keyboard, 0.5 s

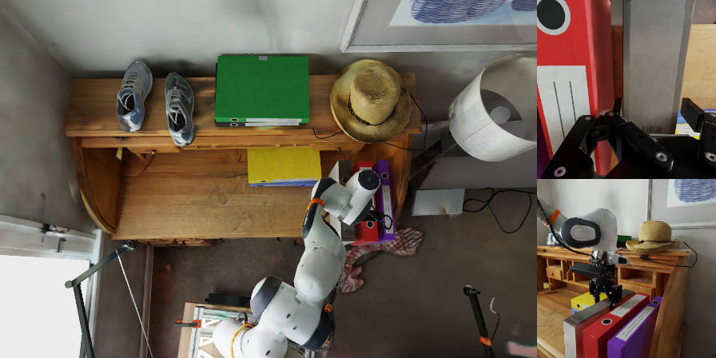R 300 1410 262, -1 100 -2, -100 -1 1, 74. Camera 1794, 0 97 25, 100 0 0

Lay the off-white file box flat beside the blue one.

> r3 x54
